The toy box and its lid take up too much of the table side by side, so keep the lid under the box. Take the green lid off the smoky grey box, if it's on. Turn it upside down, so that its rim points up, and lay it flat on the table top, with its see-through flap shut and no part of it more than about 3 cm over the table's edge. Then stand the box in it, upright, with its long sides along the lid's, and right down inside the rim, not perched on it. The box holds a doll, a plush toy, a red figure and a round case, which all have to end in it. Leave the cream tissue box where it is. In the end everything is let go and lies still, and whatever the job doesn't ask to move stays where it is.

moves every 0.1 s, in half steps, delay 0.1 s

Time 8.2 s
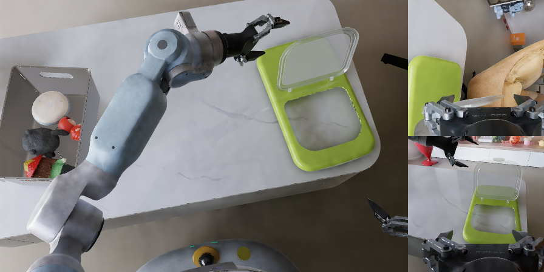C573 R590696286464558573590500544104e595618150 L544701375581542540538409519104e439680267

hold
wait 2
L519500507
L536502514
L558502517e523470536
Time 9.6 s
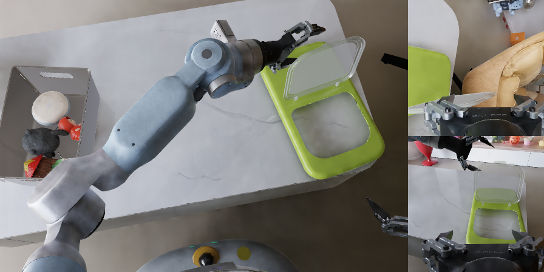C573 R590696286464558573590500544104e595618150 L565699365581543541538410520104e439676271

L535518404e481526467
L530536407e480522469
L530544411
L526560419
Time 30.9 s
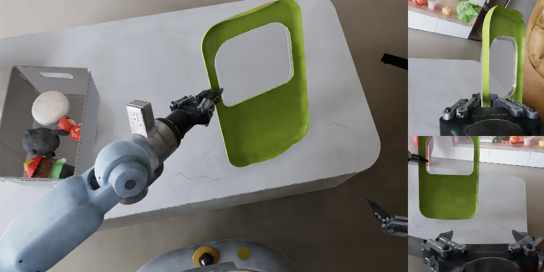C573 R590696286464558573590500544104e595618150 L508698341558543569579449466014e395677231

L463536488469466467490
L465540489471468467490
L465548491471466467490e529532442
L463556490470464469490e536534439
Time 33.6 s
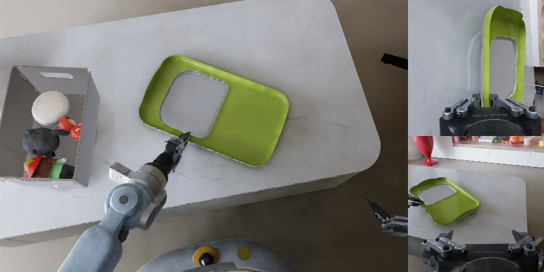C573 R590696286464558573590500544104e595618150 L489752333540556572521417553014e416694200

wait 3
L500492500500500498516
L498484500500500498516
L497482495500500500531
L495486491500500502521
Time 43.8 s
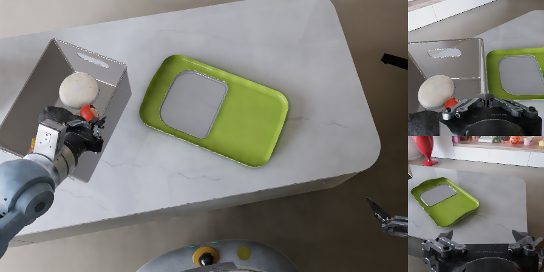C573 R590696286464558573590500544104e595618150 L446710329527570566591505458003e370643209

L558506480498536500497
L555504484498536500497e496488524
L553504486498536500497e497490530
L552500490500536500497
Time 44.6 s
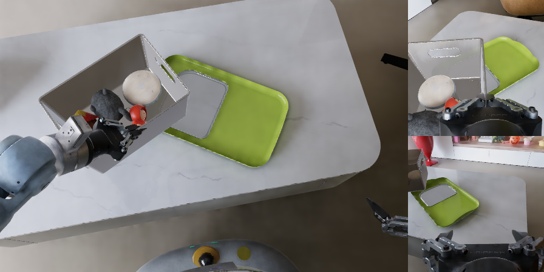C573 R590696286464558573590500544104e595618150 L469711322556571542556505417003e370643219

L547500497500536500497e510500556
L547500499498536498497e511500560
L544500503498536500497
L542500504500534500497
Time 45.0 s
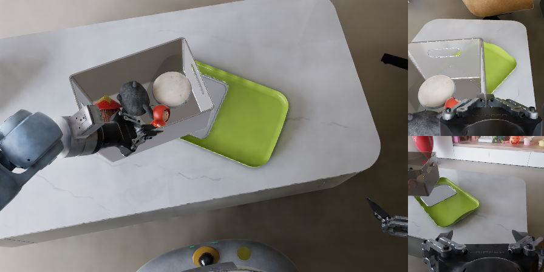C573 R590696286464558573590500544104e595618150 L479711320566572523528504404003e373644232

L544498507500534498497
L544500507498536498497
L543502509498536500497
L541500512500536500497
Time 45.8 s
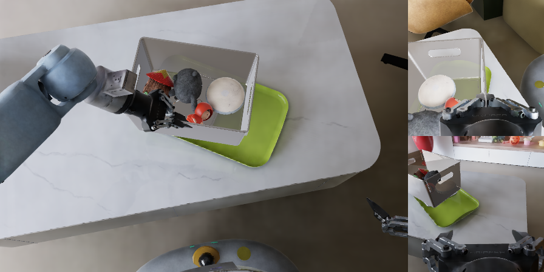C573 R590696286464558573590500544104e595618150 L495712323569571486475505403003e389647260

L533530519498528500497
L526542516498520500497
L511548508498508500497
L506544503
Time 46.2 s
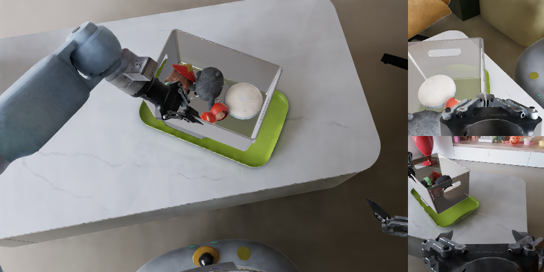C573 R590696286464558573590500544104e595618150 L499718326565572476460505408003e399648270

L503536496
L507526495
L509516495
L507512497
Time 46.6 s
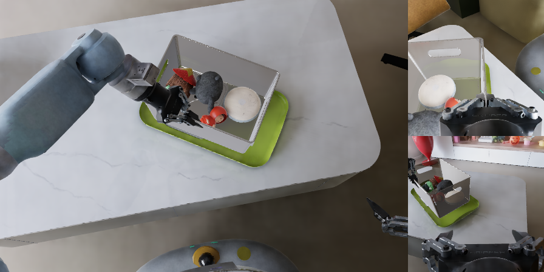C573 R590696286464558573590500544104e595618150 L499724326565572476460505408003e401650271

L507506497e503490509
L507502495e501490508
L503502494
L505502495
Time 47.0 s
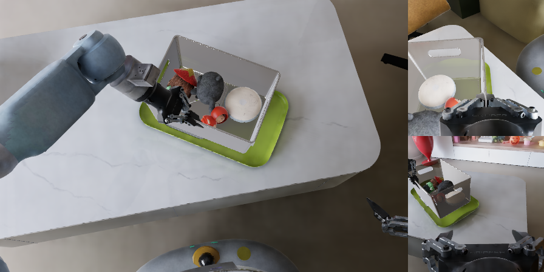C573 R590696286464558573590500544104e595618150 L500725326566571476460505408003e401649272

L505502495
L503502494
L503502494
L503502496
hold
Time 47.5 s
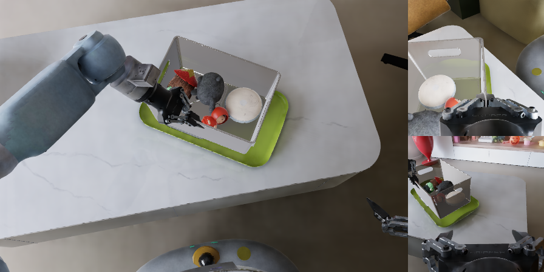C573 R590696286464558573590500544104e595618150 L500725326566571476461505408003e401649271

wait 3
L500502498500500500527
L500502500500500500527
L498502500498500502522
L496502501498500502507
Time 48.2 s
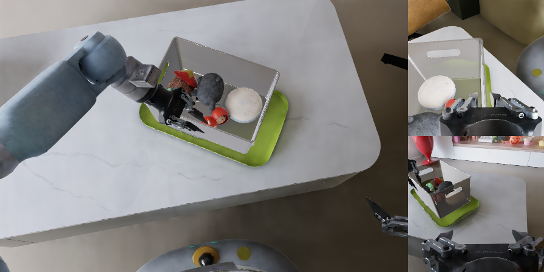C573 R590696286464558573590500544104e595618150 L501725325566571475460505408026e401650272

L496502501
hold
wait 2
L487488504500500500505
L476474509500500500505
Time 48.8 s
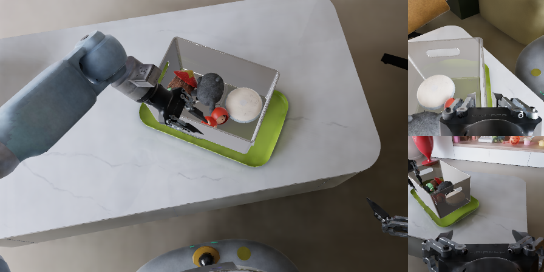C573 R590696286464558573590500544104e595618150 L500725325566571475460504408030e401649272

L465456517502500500505
L461444518
L452434521502500498506
L448428520502500498505
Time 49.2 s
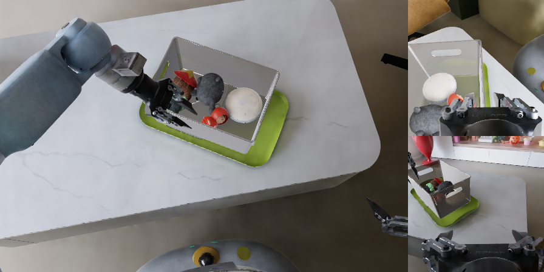C573 R590696286464558573590500544104e595618150 L492716328565571475460504408036e397644271

L448420522502500500513e476444500
L450412523502500500510e477438503
L457420520502500500511
L465432517500500500506
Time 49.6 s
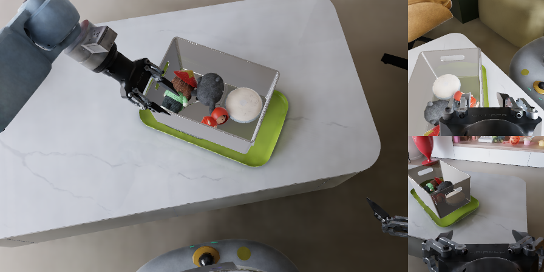C573 R590696286464558573590500544104e595618150 L482700332566571475460504408048e393635270

L478452511500500500506
L486466510e493462503
L493486503e494470501
L493498503
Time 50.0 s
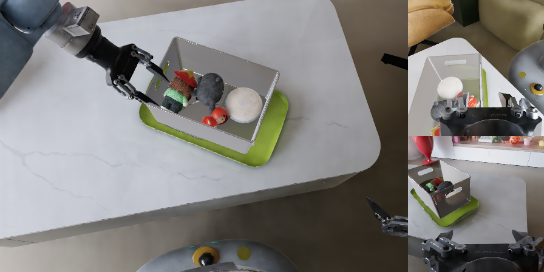C573 R590696286464558573590500544104e595618150 L478691333566571475460504408055e391629270

hold
hold
hold
hold
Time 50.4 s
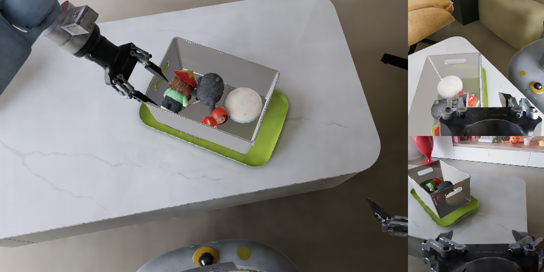C573 R590696286464558573590500544104e595618150 L478691333566571475460504408055e391628271

hold
hold
hold
hold
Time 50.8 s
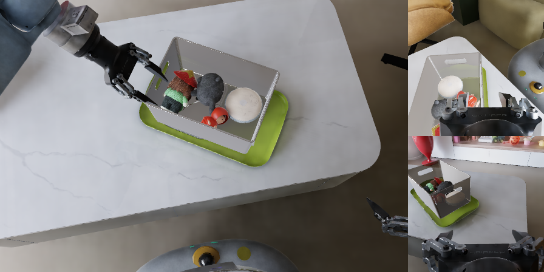C573 R590696286464558573590500544104e595618150 L478691333566571475460504408055e391628271

hold
hold
hold
hold
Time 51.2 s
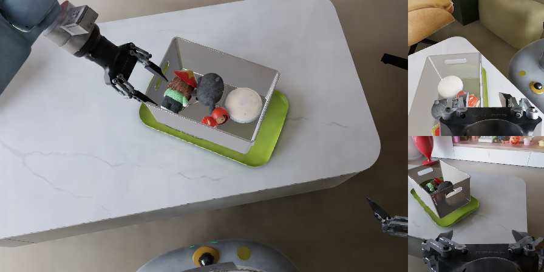C573 R590696286464558573590500544104e595618150 L478691333566571475460504408055e391628271

hold
hold
hold
hold
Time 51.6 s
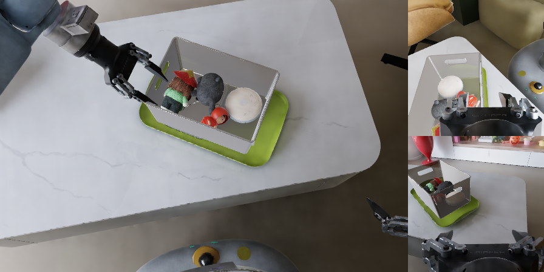C573 R590696286464558573590500544104e595618150 L478691333566571475460504408055e391628271

done
